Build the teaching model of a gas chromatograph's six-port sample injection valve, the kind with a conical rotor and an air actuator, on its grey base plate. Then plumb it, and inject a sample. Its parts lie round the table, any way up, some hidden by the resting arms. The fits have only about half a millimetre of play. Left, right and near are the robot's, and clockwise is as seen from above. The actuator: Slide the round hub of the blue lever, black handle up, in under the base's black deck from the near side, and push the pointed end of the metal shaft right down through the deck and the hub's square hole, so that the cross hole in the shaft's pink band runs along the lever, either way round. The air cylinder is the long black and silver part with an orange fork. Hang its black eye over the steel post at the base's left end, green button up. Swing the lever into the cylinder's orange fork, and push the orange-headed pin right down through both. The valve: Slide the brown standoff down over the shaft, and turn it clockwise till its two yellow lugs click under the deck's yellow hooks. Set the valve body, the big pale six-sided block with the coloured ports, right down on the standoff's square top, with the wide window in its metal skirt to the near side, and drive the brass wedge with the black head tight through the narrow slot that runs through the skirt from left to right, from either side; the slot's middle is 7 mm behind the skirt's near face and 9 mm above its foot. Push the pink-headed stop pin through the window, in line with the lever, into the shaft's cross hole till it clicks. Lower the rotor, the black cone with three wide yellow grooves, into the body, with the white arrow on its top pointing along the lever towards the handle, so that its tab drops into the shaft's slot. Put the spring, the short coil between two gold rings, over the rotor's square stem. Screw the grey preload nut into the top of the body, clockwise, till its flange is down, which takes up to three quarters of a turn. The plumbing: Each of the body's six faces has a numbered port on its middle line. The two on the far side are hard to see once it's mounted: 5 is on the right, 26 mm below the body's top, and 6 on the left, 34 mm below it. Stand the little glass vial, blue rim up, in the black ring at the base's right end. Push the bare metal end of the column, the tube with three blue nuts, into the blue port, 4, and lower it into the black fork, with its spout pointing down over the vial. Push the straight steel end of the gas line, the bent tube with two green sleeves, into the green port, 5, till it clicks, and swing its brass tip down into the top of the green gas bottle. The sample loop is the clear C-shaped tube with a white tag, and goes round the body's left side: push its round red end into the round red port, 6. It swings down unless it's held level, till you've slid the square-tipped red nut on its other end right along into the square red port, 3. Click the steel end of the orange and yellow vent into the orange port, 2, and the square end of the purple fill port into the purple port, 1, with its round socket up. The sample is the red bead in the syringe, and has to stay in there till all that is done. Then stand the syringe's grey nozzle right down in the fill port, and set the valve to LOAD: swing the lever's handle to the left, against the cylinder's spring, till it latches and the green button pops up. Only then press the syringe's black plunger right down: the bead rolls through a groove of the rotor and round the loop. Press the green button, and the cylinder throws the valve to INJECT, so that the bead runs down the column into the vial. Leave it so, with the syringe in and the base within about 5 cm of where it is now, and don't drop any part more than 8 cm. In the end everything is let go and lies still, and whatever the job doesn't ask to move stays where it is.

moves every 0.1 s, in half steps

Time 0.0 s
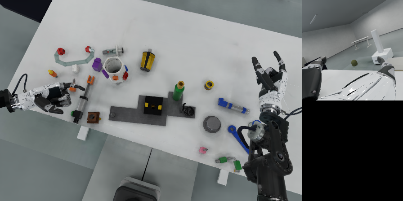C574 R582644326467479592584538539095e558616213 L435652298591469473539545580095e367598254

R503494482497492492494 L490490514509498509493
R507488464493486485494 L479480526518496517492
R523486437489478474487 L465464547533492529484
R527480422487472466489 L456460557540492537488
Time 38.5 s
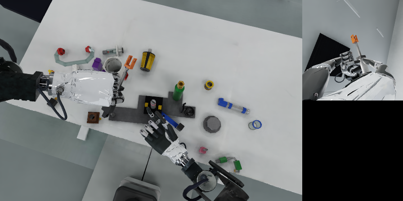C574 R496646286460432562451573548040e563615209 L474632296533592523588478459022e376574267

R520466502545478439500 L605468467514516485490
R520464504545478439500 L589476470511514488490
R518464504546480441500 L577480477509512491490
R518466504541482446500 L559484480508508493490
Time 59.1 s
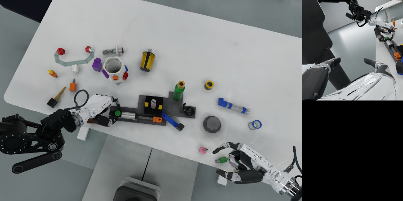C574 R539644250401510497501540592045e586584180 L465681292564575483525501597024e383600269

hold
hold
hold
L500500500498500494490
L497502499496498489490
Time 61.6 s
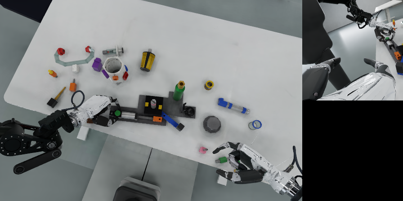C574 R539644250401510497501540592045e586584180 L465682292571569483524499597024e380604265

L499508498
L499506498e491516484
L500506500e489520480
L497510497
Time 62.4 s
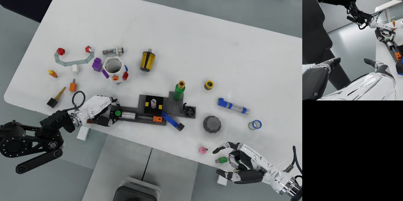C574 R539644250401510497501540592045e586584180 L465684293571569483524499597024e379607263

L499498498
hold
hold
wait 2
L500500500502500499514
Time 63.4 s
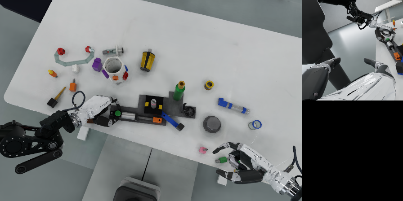C574 R539644250401510497501540592045e586584180 L465684292571569483524499597024e379607263

hold
L496498501500500500526
L494496502500500500526
L496496501500500500514
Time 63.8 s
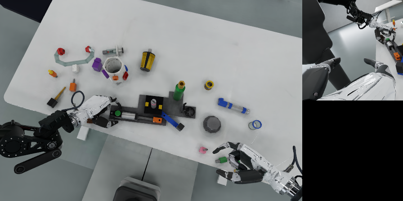C574 R539644250401510497501540592045e586584180 L464683292571569483524499597046e378606263

L498498501500500500505e495504491
L494482506e486494490
L486470509
L482458516
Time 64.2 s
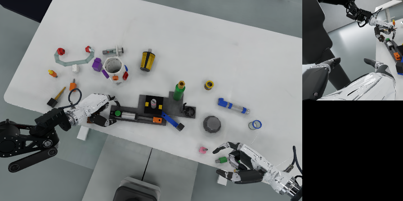C574 R539644250401510497501540592045e586584180 L463679293571569482525500597047e376604262

L482452521
L488468515
L494488508
hold
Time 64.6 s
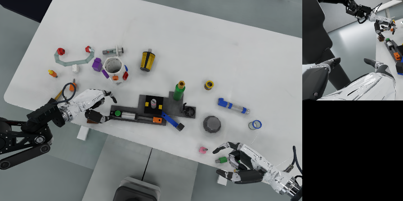C574 R539644250401510497501540592045e586584180 L461674295571569483524499597047e374600261

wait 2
R490504508511490488500
R479510513522480478500
R463512527537470465500
R454518532546462455500
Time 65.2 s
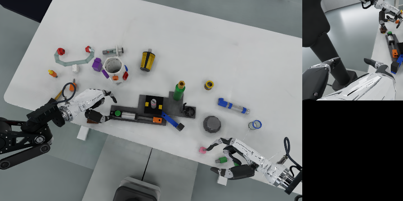C574 R535649253407533485492523597045e586585184 L461674295571569483524499597047e374600261

R445518537549458452505
R442522536551456449505
R441524537551456449506e489516542
R441528537551456449505e487518542
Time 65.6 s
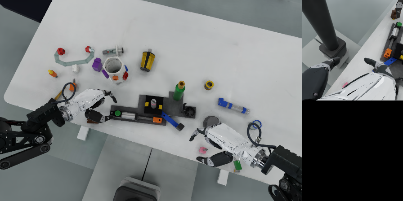C574 R526654259430568478468498595047e584587191 L461674295571569483524499597047e374600261

R439534533551454451500
R439536531549454450500
R437538532549454450500
R435538532551454449500
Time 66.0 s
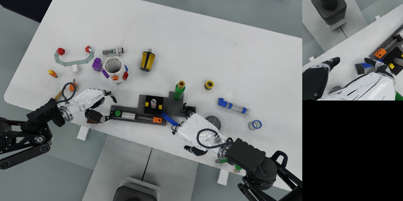C574 R515664267474596495433485573047e579590203 L461674295571569483524499597047e374600261

R438542529547456453500
R437542525544458456500
R444538523537464460500
R449534517533468466500
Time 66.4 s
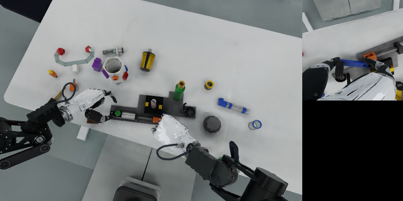C574 R506673273504597523412492548047e572593214 L461674296571569483524499597047e374600261

R466534518524478477500
R477534514514484485500e461498542
R492540513506492492500e464494537
R497536522
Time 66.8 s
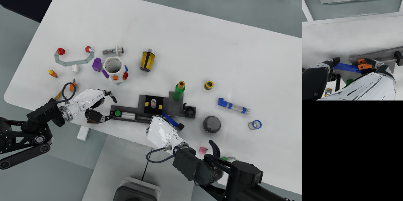C574 R503681276511594532408497539047e565595221 L461674296571569483524499597047e374600261

R498522513
R496510499
R495502497
hold
R497502497
R497502497
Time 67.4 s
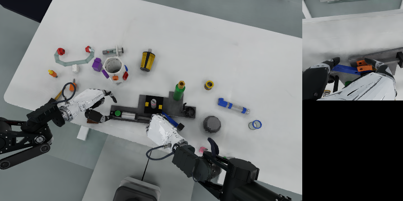C574 R503683278511594533408497539047e564596222 L461674296571569483524499597047e374600261

hold
hold
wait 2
R501500504
R501500508
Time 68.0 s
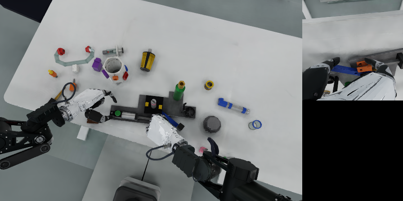C574 R503683278511594532408498539048e563596222 L461674296571569483524499597047e374600261

R502498512
R501496515e484478520
R501494515e482474523
R499490517
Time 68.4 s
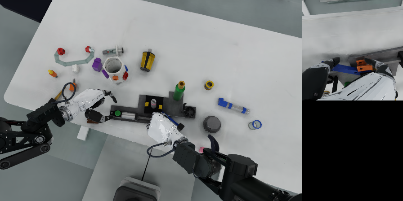C574 R503683279511594532408498539048e561593224 L461674296571569483524499597047e374600261

R500494513
R501498510
R500498506e491490509
R499496504e492488509
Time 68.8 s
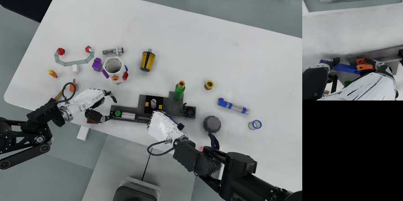C574 R504683280511594532408498539048e560592225 L461674296571569483524499597048e374600261

R497494505
R499496504
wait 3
R502498506
R501500510
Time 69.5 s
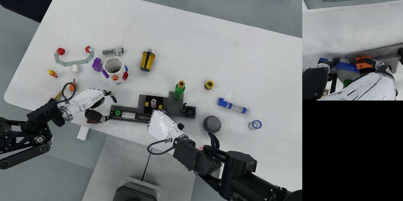C574 R504683281511594532408498539048e560592226 L461674296571569483524499597048e374600261

R500500506
hold
hold
hold
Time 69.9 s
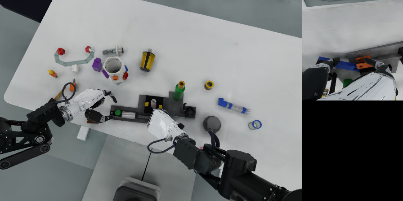C574 R504683282511594532408498539048e559592226 L461674296571569483524499597048e374600261

R496496489
R495492478
R495478472
R494468470
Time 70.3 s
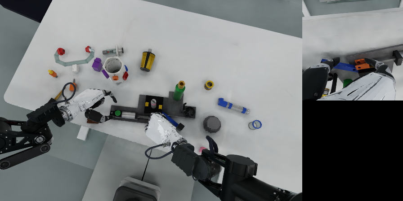C574 R502680277511594532408497538048e561590226 L461674296571569483524499597048e374600261

R494466475e507462502
R496470480e503464503
R499482490
R506496498
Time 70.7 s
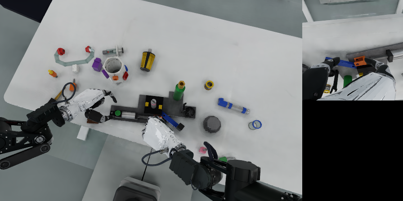C574 R500675274510594533408497538048e562585226 L461674296571569483524499597048e374600261

R506502500
R504502499
R504502499
R504502499
R504502499
hold
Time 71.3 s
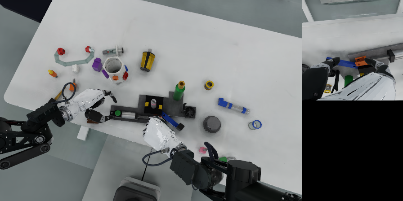C574 R501675274511594532408497539048e562584225 L461674296571569483524499597048e374600261

hold
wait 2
R516494499494508506500
R532490496487518513500
R554482497478528518500
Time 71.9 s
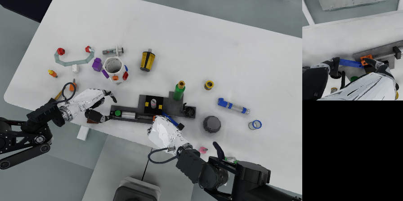C574 R504674273509596527410496544048e564584224 L461674296571569483524499597048e374600261

R565480493472534522500
R575474498469544527500
R578474499466550530500
R570478502464552531500
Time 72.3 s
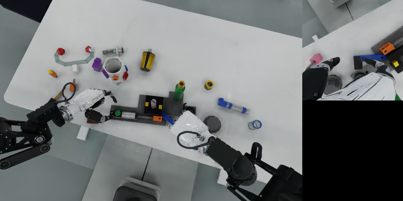C574 R519670271491600499432495574048e573580214 L461674296571569483524499597048e374600261

R565484504462554532500
R551488506460554532500
R541492510460552532500
R523494513461552534500
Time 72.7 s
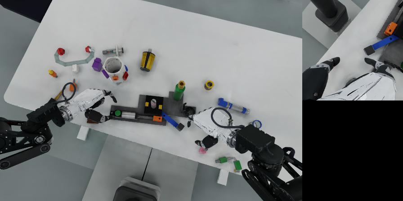C574 R528667272462590479466508594048e577580210 L461674296571569483524499597048e374600261

R514500516459554535500
R500504519460550532500
R487508519465546528500
R480518515477530520500
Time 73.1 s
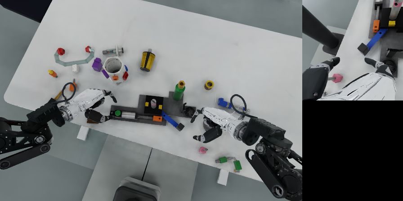C574 R529668276436573475496530595048e575585211 L461674296571569483524499597048e374600261

R477528508485518513500
R474534504494508506500
R473538501
R483524499
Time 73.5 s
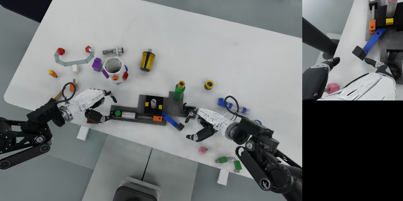C574 R525673277432569476500533594048e573590213 L461674296571569483524499597048e374600261

R491508499
hold
hold
R492500494
R485502486
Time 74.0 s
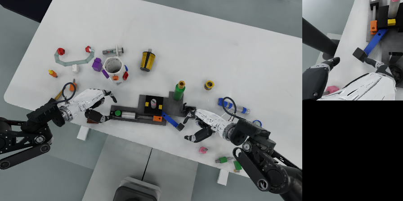C574 R523674276432569476500533594048e573590214 L461674296571569483524499597048e374600261

R479500473
R477500470
R484500478
R488502483
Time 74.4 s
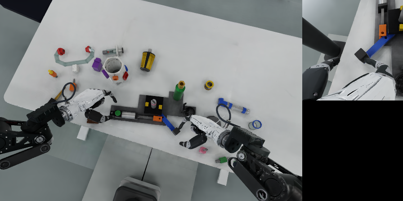C574 R519674271432569476500533594048e574590212 L461674296571569483524499597048e374600261

R486502484
R484502482
R487502487
R493502492
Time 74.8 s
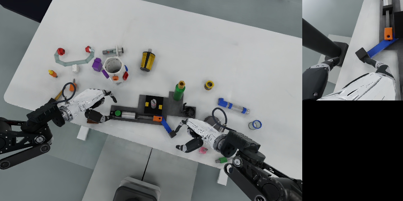C574 R516674269432569476500533594048e575590211 L461674296571569483524499597048e374600261

R493500492
R491500491
R491502491
R491502491
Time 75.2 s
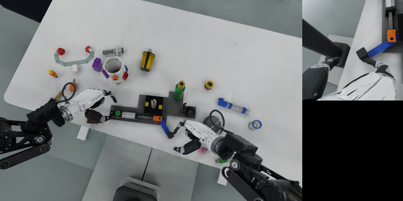C574 R514674267432569476500533594048e575590211 L461674296571569483524499597048e374600261

R494502494
R497500497
hold
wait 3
R510498505
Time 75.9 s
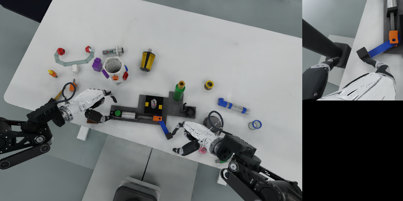C574 R514674266432569475500534594048e575590211 L461674296571569483524499597048e374600261

R520494510
R525478519
R523462524
R519458525
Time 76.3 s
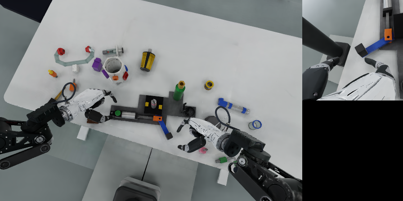C574 R517671269432568475500535594048e576588210 L461674296571569483524499597048e374600261

R518464523
R511478515
R503490509
R499496503
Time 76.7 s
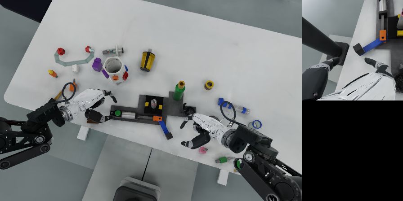C574 R520667271432569475500534594048e576585210 L461674296571569483524499597048e374600261

R499496503
R499496503
R499496503
R499496503
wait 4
R517484494 L493490511491494492500
R535468486 L484478522484486484500
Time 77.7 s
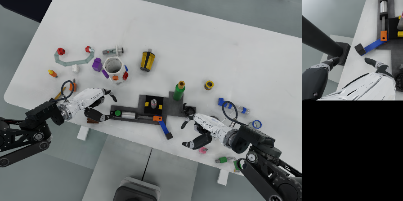C574 R521665270432568475499534594048e577583208 L461672297574565482521503598048e373599261

R563458479 L469466540474476479500
R578454474 L461460547464472474500
R584470472 L452452558460466469500
R578484474 L448450559458462468500
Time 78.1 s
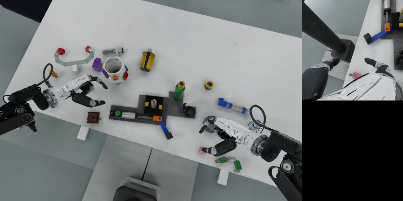C574 R535657265431568475499533594048e582577199 L454662307590541486503527596048e368594258

R562498477 L448466540456458483492
R549504484 L450482521455454498492
R526508489 L455498498455450511489
R511508494 L456508487457450523492
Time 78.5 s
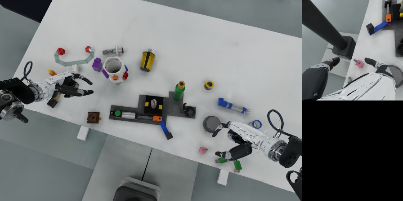C574 R543656263432569476500533594048e583576195 L445660311592538504474554580041e366589256

R503506495 L451526478461454534500
R503504497 L447538480466456543500
R503504497 L450544496475454551500
R501504497 L441510557493458555500e683338620
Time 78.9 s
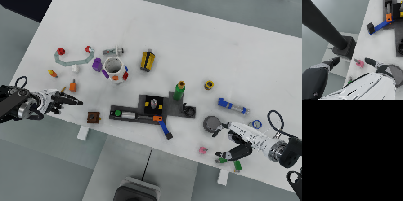C574 R543657262432569476500533594048e583576195 L431672302573567516435560546037e372583264

L482494554507472540500e716336605
L458494575514464556500e762354586
L421492606521456575500e796390560
L408486623527456582500e786434531
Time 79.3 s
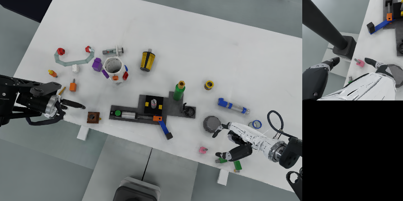C574 R543657262432569475500534594048e583576195 L427680301551584519415546525037e403569279

L422480627530464577500e761480504
L463478605525478557500e698514487
L513492559513494532500e620534481
L508506512501498515500
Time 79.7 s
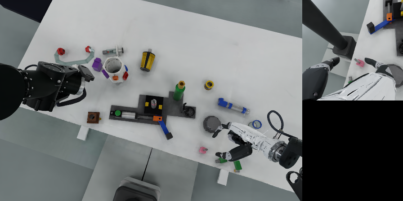C574 R543657262432569476500534594048e583576195 L418678317517592535402514513037e435569279

L504508499
hold
hold
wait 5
L501516504
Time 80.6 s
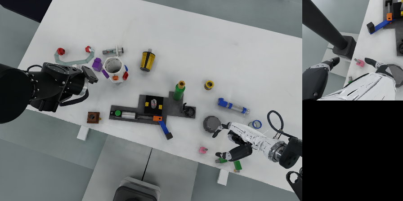C574 R543657262432569476500534594048e583576195 L418679317516593535402512513037e437572278

L505532509
L505536509
L504532507e523538494
L501520504e521522493
